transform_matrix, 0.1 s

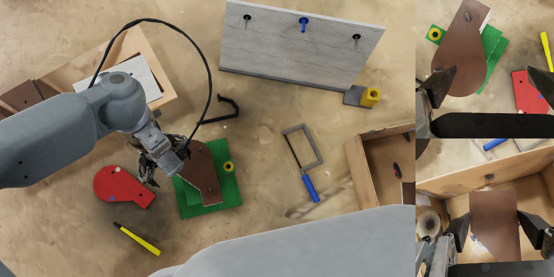R 108 -466 161, 11 41 -90, 97 -25 0, 64. L 280 90 189, -34 -20 -92, -52 86 0, 93. Camera 112 45 1191, 22 -5 -97, -21 -98 0
right matrix: 0.225 0.969 0.107 0.108 0.877 -0.249 0.412 -0.466 0.425 0.001 -0.905 0.161; gripper: 0.064
left matrix: -0.785 -0.517 -0.342 0.280 -0.475 0.856 -0.204 0.090 0.399 0.003 -0.917 0.189; gripper: 0.093

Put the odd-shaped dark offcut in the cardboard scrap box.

right matrix: 0.257 0.959 0.121 0.107 0.868 -0.284 0.407 -0.475 0.425 0.001 -0.905 0.108; gripper: 0.023
left matrix: -0.835 -0.407 -0.370 0.275 -0.371 0.913 -0.168 0.040 0.406 -0.003 -0.914 0.211; gripper: 0.094
